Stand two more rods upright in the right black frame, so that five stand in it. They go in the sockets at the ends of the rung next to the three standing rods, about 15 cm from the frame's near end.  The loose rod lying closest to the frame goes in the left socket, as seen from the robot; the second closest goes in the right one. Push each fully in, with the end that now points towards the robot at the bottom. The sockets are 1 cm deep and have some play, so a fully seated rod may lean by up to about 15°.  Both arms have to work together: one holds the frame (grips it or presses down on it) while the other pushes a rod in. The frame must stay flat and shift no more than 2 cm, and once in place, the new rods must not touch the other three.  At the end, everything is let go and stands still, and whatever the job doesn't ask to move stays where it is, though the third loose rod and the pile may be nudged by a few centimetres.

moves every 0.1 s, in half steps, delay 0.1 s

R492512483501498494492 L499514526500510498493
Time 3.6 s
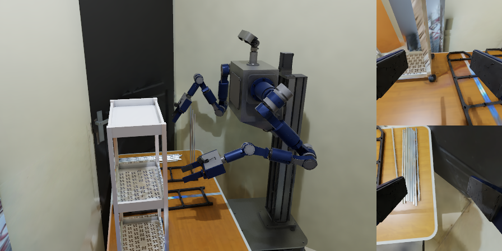C520 R476678782445584496492499600086e556668804 L494675582407536492491500600086e637662594

R487526467503496486492 L498526556498520498493
R482538444504494480485 L497540586498532498483
R475548431504492476487 L497554608498540496484
R471550429504492476484 L499558612497542494481
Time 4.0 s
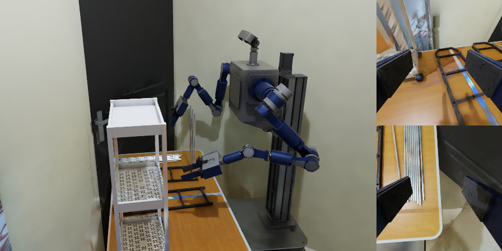C520 R472684773455589497488498599070e549667799 L494681596408537508509501600070e637661587

R473552431505492474487 L499556612497542494485
R473552431502492476484 L499556612497542494481
R473554431502492476487 L499556612496542496484
R475556431504492476485 L497554610498542496482
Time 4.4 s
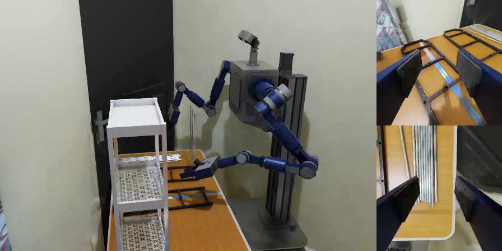C520 R466696758472596497483499599047e538663787 L494694621416542535539502592044e626662571

R473556433504494478489 L497556606499540494485
R475560433504494478488 L497554606496540496483
R476562437504494478490 L495556606496540496486
R478566441502494480490 L493558604496538496487
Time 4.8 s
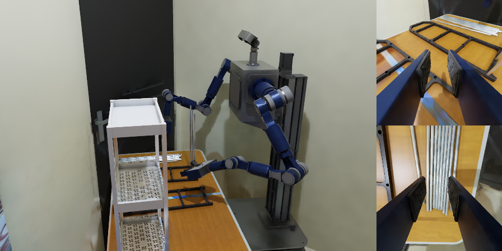C520 R460709743488599499478499598029e528657775 L493706646433546558566501575020e605663561

R481570446502494482492 L495558606498538496490
R483562454503494486495 L493552590498532498494
R484556462503496488500 L490546577498526498500
R491542475501498492500 L492534556498518498496
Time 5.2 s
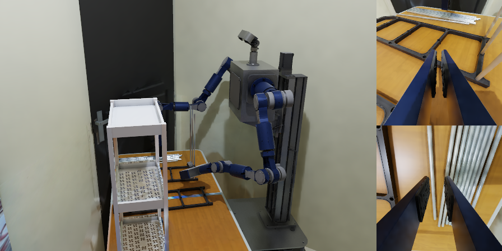C520 R455723731500600500474500597019e520647764 L493719668452549573583500555004e579663560

R495526487500500496500 L491522531498510500500
R498512498 L497512514
hold
R502502504 L498502496
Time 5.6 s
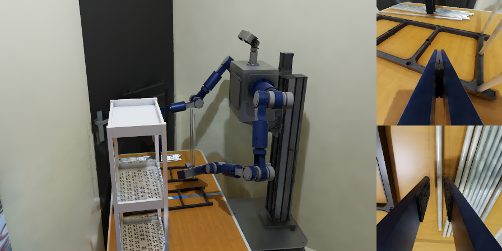C520 R454728728502600501474500596019e516641759 L492723675457550576587500549000e569662563

R504502504 L500502496
R504500504 L500504496
R502502502 L500504498
hold
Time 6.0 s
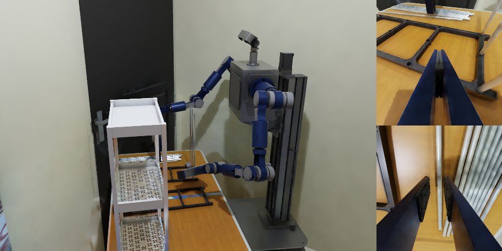C520 R454728728502600501474500596019e516641759 L492723675457550576587500549000e569662563

hold
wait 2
R499508506
R499516512
R499520508
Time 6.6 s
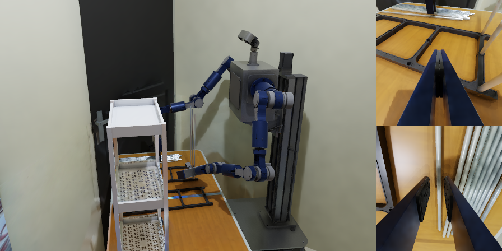C520 R454729729502600501474500596019e515641759 L492723675457550576587500549000e569662563

R500522502
R500518498
R500512500
R500508500
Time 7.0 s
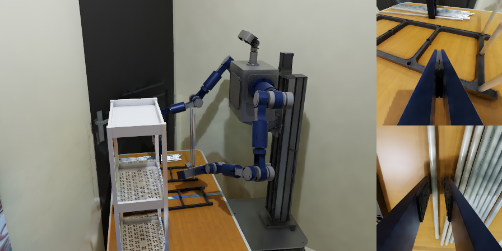C520 R454733730503600501474500597019e515640760 L492723675457550576587500549000e569662563

R500508500
R498504500
hold
hold
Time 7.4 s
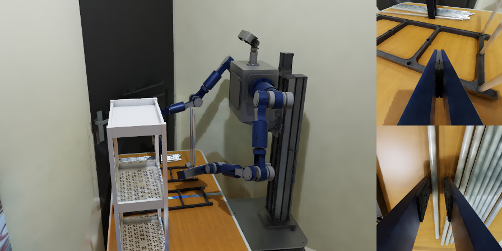C520 R454733730503600501474500597019e514640759 L492723675457550575587500549000e569662563

hold
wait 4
R498502498500498500481
R498502498500498500481
R500500500500500500494
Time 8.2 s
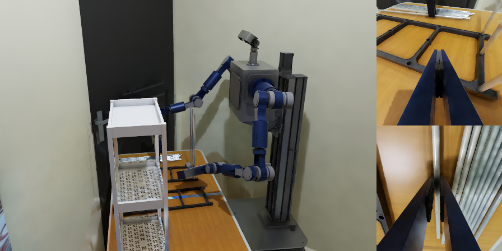C520 R453732730502600501474499597007e515640759 L492723675457550575587500549000e569662563

R500500500500500500494
R510518501500498498494
R500500500
R502500500
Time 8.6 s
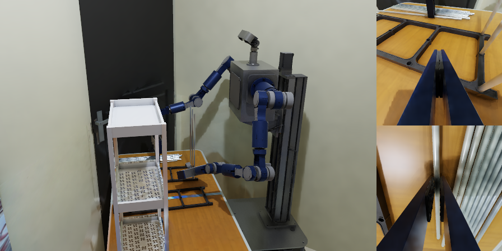C520 R453733730502600501474500597007e514640759 L492723675457550575587500549000e569662563

R502498500
hold
hold
hold
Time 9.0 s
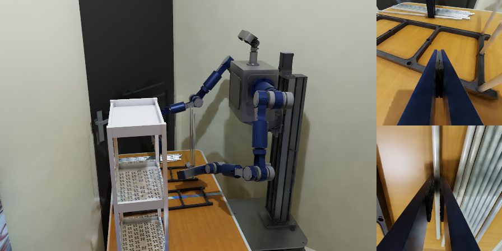C520 R453733730502600501473500596007e517643761 L492723675457550575587500549000e569662563

hold
R500472498497494508494
R500444498492486515494
R502432496485476525494 L500506500
R501424494481468530494 L500514498
R503434492479466530494 L500514498
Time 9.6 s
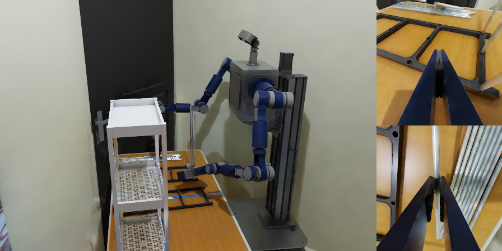C520 R453720729488599492460503592007e525653767 L492724675457550575587500549000e569662563

R501444490477466532494 L500510500
R503452486477464532494 L500510500
R506456484477464530494 L500510500
R509460475473466527494 L502510498
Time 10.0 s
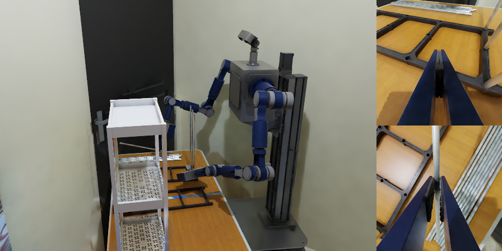C520 R454708725470590469435505576007e535662780 L492727674457550575587500549000e569662564

R510462465471466525494 L504510496e512506505
R517466455472466521494 L504510496e514508505
R519468448468466521494 L504510496
R522472438466464519494 L504508496
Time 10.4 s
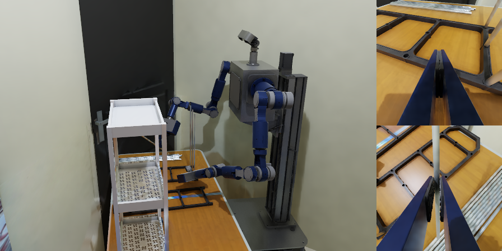C520 R457698715467571438414504551007e543666789 L492728674457549576587500549000e570663565

R527476432464464514494 L502508496
R530476423463466512494 L502506498
R530480419463466510494 L502504498
R532478407461466508494 L502504498
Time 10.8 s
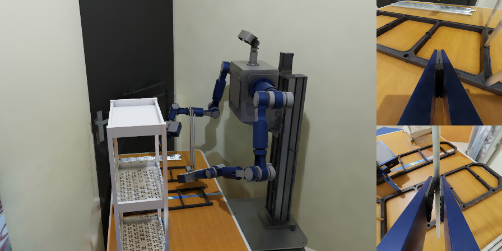C520 R462695701479552417404504527007e545667788 L492728674457548576587500549000e571663565

R535476397461466506494 L502504498
R534482389468476495494 L500504498
R528490384476484483494 L500504498
R522512400484492482494 L502504498
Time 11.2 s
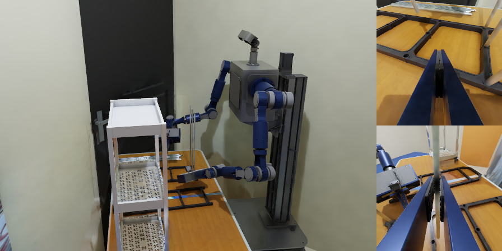C520 R469692679498529404401509505007e539664775 L492728674457548576587500549000e571663565

R516528419490498483494 L502504498
R509534451495498489494 L502506496
R504530476 L502504496e512506505
R499514492 L502504498e511506507
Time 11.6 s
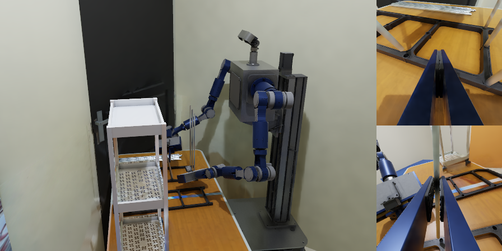C520 R473698664504522403402518500007e534659763 L492728674457548576587501549000e571663565

L502506498
L502504498
L502504498
L502506498
L502504498
L502504498
L502504498
R501504508 L502504498
R505506515 L502504498
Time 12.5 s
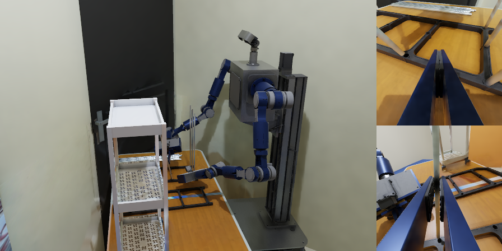C520 R473699664503522403402519501007e533659763 L492728674457548576587500549000e572664566

R503506508 L502504498
R500510502 L502506498
R498508500 L502504498
R500506500 L500504498
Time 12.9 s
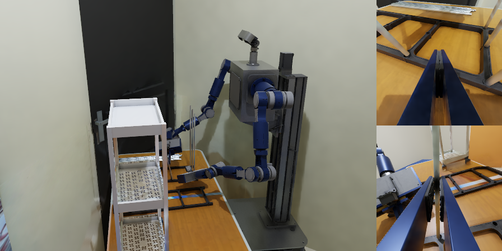C520 R473701665504522403402519501007e534659763 L492728674457548576587500549000e572664566

R498504500 L500504498
R498506498 L502504498
R496504496 L502504498
R496504496 L502504498
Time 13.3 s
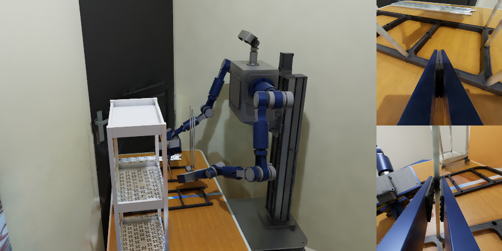C520 R473702665503522402402518501007e533658763 L492728674457548576587500549000e572664566

R498504500498500500494 L502504498
R500502502498500502494 L502504498
R510502505493500509494 L502504498
R517504510490500515494 L502504498
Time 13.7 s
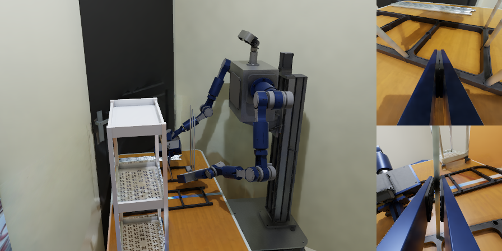C520 R473703665503520402401517500007e532658763 L492728674457548576587500549000e572664566

R521504512490500519494 L502504498
R525504513492500521494 L502506498
R519506510493500513494 L502504498
R511506509491498507494 L502504498
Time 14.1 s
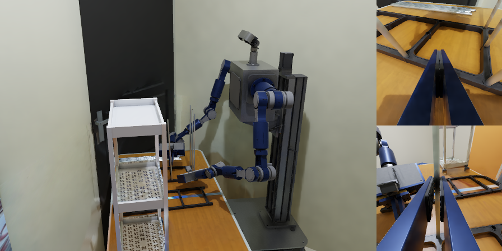C520 R477703667501513401400503499007e537661763 L492728674457548576587500549000e572664566

R503502506 L502504498
L502504498
L502506498
L502504498
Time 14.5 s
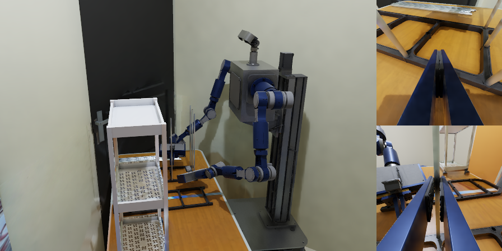C520 R478703668502510400400500498007e537661763 L492728674457548576587500549000e572664566

L502504498
L502504498
L502504498
L502504498
R500498500500500500520 L502504498
R500496500500500500520 L502504498
R502496500500500500507 L502504498
L502504498
R499496526 L502504498
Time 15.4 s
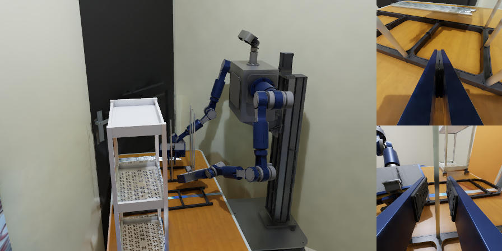C520 R478702668501510401400500499025e537662764 L492728674457548576587500549000e572664566

R497492552 L502504498
R488488579 L502504498
R478480600502500500500 L502504498
R469490605508500501495 L502504498
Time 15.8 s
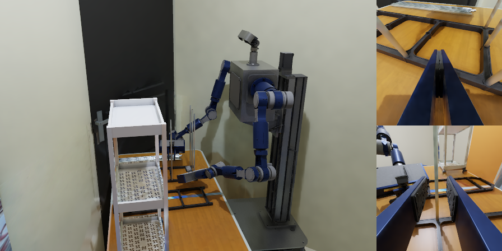C520 R476700681502511401400500498025e538663771 L492728674457548576587501549000e572664566

R465502605510498501495 L502506498
R463512605512496501491 L502504498
R461516605514496501492 L502504498
R463520605514496501492 L502504498
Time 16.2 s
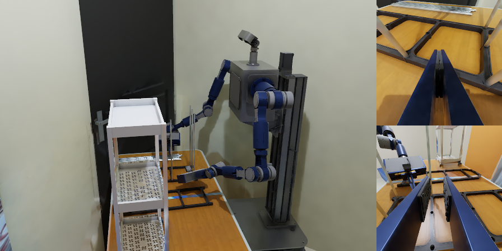C520 R469702704503518402400500497016e532660783 L492728674457548576587500549000e572664566

R463522603514494501494 L502504498
R469528601518494500495 L502506498
R477530602522494500500 L502504498
R514546582528492503495 L502504498
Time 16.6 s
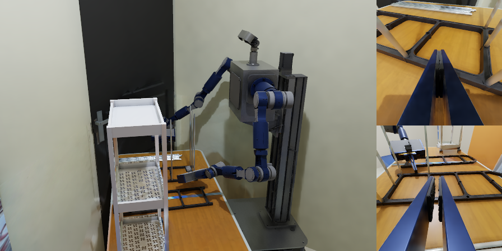C520 R462708726508531405400500492003e520650792 L492728674457548576587500549000e572664566

R546562559530490503500 L502504498
R567568535522490502500e571558529 L502504498
R564560519512496501500 L502504498
R547542509506498501500 L502504498
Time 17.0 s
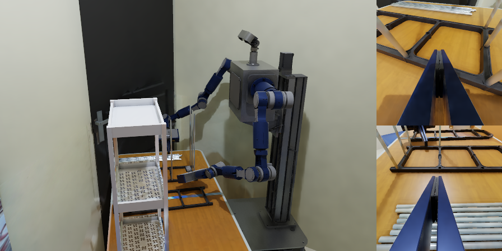C520 R472720738513548413401500486000e526654799 L492728674457548576587500549000e572664566

R532528505 L502504498
R512512501 L502504498
R504504500 L502504498
L502504498
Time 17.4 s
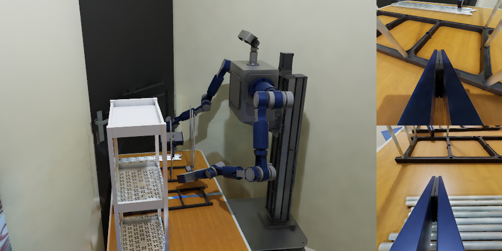C520 R477726739513549414401501485000e531658801 L492728674457548576587500549000e572664566

L502504498
L502504498
L502504498
L502504498
L502506498
R500508502 L502504498
R500518504 L502504498
R500516502 L502504498
R500510500 L502504498
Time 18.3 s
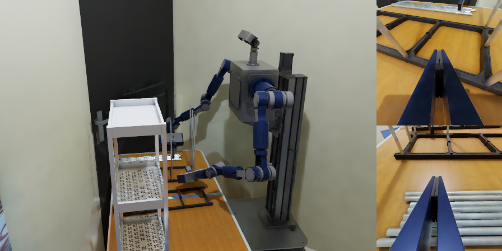C520 R477728740513549414401501486000e530657800 L492728674457548576587501549000e572664566

R500506498 L502506498
R501502494 L502504498
R501502490 L502504498
R501504490 L502504498
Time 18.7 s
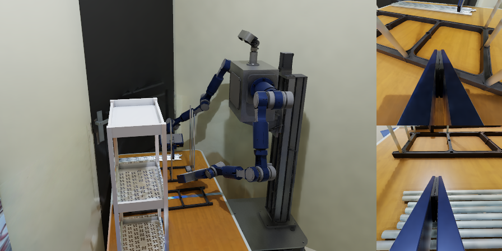C520 R477729739513549414401500486000e529656799 L492728674457548576587500549000e572664566

R501504486 L502504498
R504504484 L502504498
R503502486 L502504498
R503502488 L502504498
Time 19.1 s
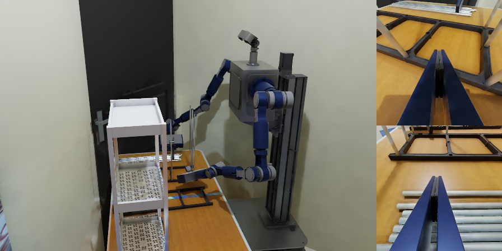C520 R477729736512549414401500486000e531657799 L492728674457548576587500549000e572664566

R498484498509508495514 L502504498
R493466505513518491506 L502504498
R493474505520530486500 L502504498
R490484503528538481500 L502504498
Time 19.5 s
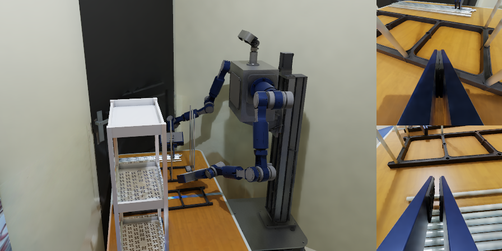C520 R476725735507555417400507497004e538662801 L492728674457548576587500549000e572664566

R490488499530540481506 L502504498
R490494497530542481506 L502504498
R488496495528540481505 L502504498
R488496495528540481500 L502504498
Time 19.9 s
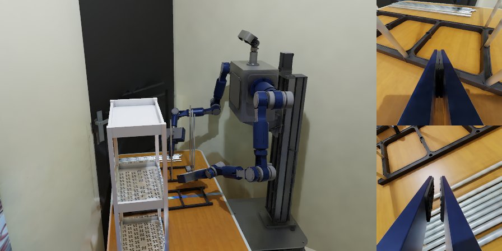C520 R473722735492572431407520532009e548666803 L492728674457548576587500549000e572664566

R486500497530540479500 L502504498
R484502494530540479500e481504452 L502504498
R484502494530540481500e474502441 L502504498
R484504494528540481500 L502506498
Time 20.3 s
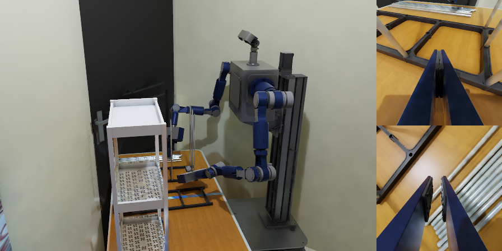C520 R471723735487588454427523564011e546666796 L492728674457548576587500549000e572664566

R483506494528540481506 L502504498
R481506494528542479506 L502504498
R480508496530540479500 L502504498
R479508494530540479500 L502504498
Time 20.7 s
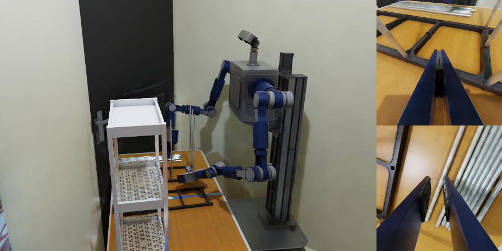C520 R467725734491597478455516588016e537663782 L492728674457548576587500549000e572664566

R481508492526536483500 L502506498
R483508494522532484500 L502504498
R488506495515522488500 L502504498
R490502495509514493500 L502504498
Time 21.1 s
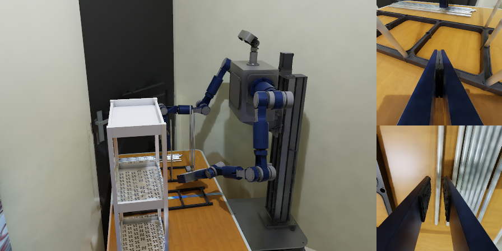C520 R464727734502600497481503598016e526655768 L492728674457548576587500549000e572664566

R496502498504508498500 L502504498
L502504498
L502504498
L502506498
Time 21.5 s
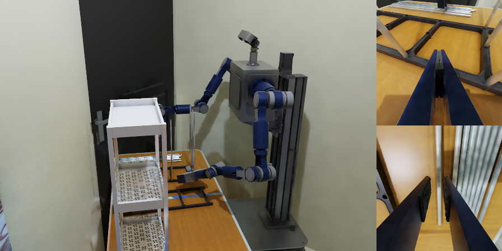C520 R463727733503600500486501599016e524652765 L492728674457548576587501549000e572664566

L502504498
L502504498
L502504498
L502504498
R497508506 L502504498
R495516510 L502504498
R497518506 L502504498
R500516502 L502504498
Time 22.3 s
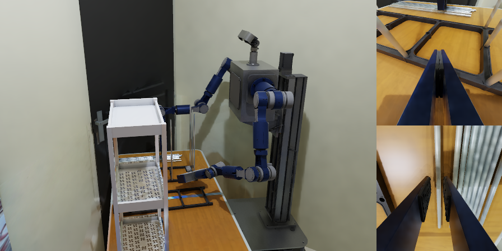C520 R462729733503600500486501599016e524652765 L492728674457548576587501549000e572664566

R500514500 L502504498
R500512500 L502504498
R500510500 L502504498
R498508500 L502504498
